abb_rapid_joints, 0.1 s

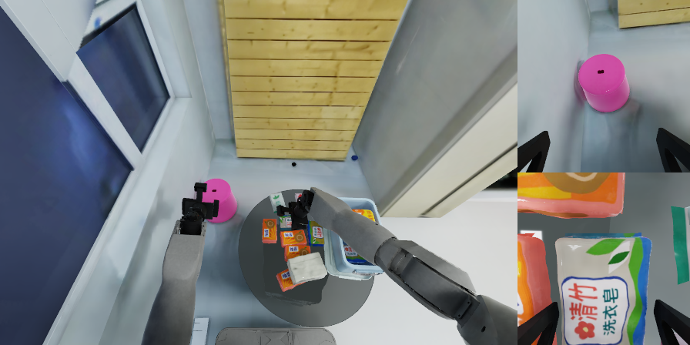R joints -34 -20 60 52 20 -17 55, 588 -89 29, 0 25 -97, 100 2 1, 80. L joints -6 8 1 -97 -1 39 1, 590 297 202, 78 9 -62, -1 -99 -15, 89. Torso joints -429. Base. Camera 157 60 942, 62 1 -78, 1 -100 -1
T_ROB_R: MoveAbsJ [-34.4,-20.3,59.9,52.2,19.5,-16.6,55.4], vmax, fine, tool0;
T_ROB_R: g_MoveTo 79.8;
T_ROB_L: MoveAbsJ [-6.4,8.3,0.9,-96.6,-1.0,39.4,0.7], vmax, fine, tool0;
T_ROB_L: g_MoveTo 89.1;
Set_torso [-428.9];
Set_base [0.0,0.0,0.0];

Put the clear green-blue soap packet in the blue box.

T_ROB_R: MoveAbsJ [-34.4,-20.1,60.0,51.8,19.6,-16.5,55.2], vmax, fine, tool0;
T_ROB_R: g_MoveTo 43.3;
